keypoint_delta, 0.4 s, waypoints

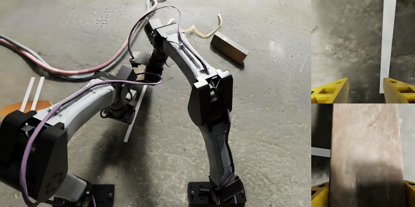R 3 618 439, -25 96 8, 10 -5 99, 71. L -103 645 246, 0 100 0, 96 0 -29, 38. Camera 702, 4 90 43, 100 -4 0

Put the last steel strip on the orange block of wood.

R500500500502499519498501481 L527529496503501500493500498
